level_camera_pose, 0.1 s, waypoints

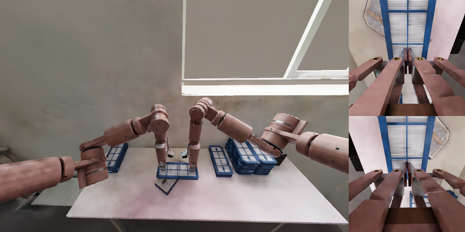R 78 547 368, 0 100 0, 3 0 100, 2. L -64 542 372, -1 100 0, -3 0 -100, 2. Base. Camera 645, -1 53 85, 100 2 0
R520637342500600500503500600002 L484636343499600500497500400002 B500500500

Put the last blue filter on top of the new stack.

R520637342500600500502500600000 L484635343500600500498500400022 B499501500
